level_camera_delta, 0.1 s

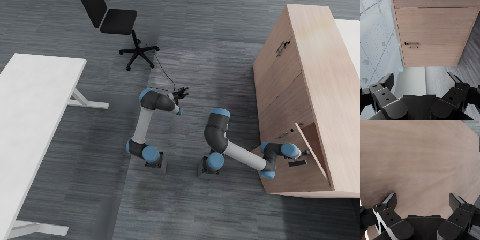R 808 1136 250, 66 75 4, -74 67 -5, 85. L 75 1308 898, 92 0 40, 0 100 0, 85. Camera 1855, 0 91 42, 100 0 0

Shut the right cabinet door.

R517498505500504499501 L500500500500500500501
